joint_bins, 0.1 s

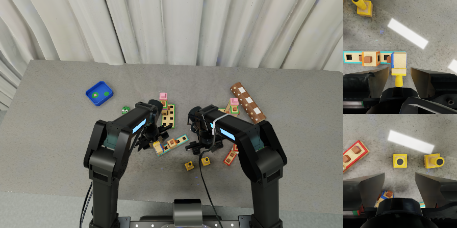R joints 26 126 78 -58 -2 12, 283 -100 71, -26 -7 -96, -25 97 0, 53. L joints -19 126 78 -49 9 -46, 323 110 72, -17 -10 -98, -47 88 -1, 43. Camera 55 30 936, 43 1 -90, -1 -100 -2

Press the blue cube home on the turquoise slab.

128 128 128 128 128 128 161 127 127 126 129 128 127 134
